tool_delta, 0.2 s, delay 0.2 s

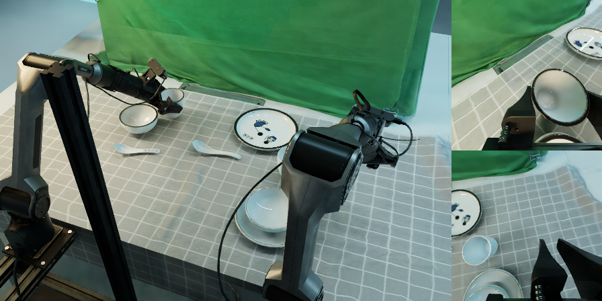R 322 706 743, 28 85 45, 86 0 -52, 27. L -162 774 1074, 67 63 39, 47 4 -88, 74. Camera 838, 0 67 74, 100 0 0

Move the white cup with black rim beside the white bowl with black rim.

R500500500500500500501 L490507504497499497476
